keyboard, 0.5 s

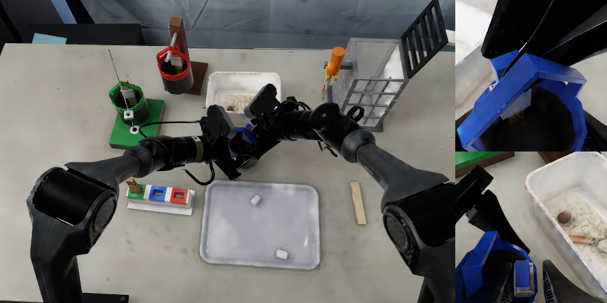R 36 750 430, -59 71 40, 56 0 83, 23. L 13 792 407, 74 57 36, 44 0 -90, 74. Camera 850, -2 90 44, 100 3 0

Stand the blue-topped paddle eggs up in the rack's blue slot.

R> d1 r1 w1 x1 L> x24
